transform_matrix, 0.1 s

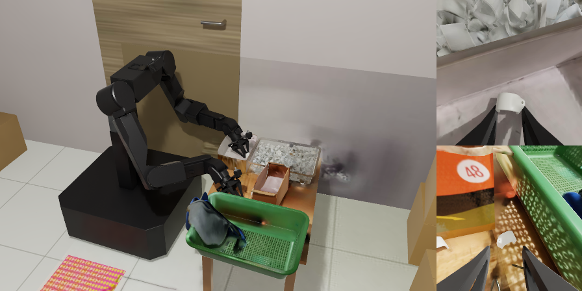R 535 -164 40, 75 -36 -56, -35 -93 14, 39. L 459 201 16, 59 -21 -78, -33 -94 0, 28. Camera 911 -1466 1249, -28 78 -56, 94 34 0
right matrix: 0.567 -0.350 0.746 0.535 -0.093 -0.927 -0.364 -0.164 0.819 0.136 -0.558 0.040; gripper: 0.039
left matrix: 0.735 -0.329 0.593 0.459 -0.254 -0.944 -0.209 0.201 0.628 0.003 -0.778 0.016; gripper: 0.028

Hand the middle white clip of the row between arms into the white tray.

right matrix: 0.574 -0.353 0.739 0.533 -0.098 -0.925 -0.366 -0.166 0.813 0.138 -0.566 0.037
left matrix: 0.736 -0.328 0.592 0.459 -0.254 -0.945 -0.208 0.201 0.628 0.003 -0.778 0.016; gripper: 0.023
